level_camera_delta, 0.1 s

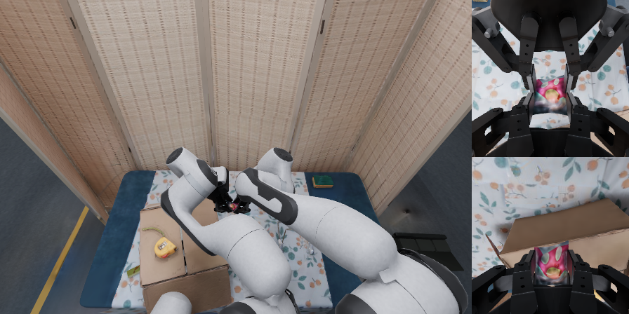R 16 835 502, -42 91 -2, 2 -1 -100, 37. L -17 823 502, 50 86 1, 2 0 -100, 38. Camera 1132, 1 74 68, 100 -1 0

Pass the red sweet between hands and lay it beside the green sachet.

R500500500500500500501 L500500500500500500496
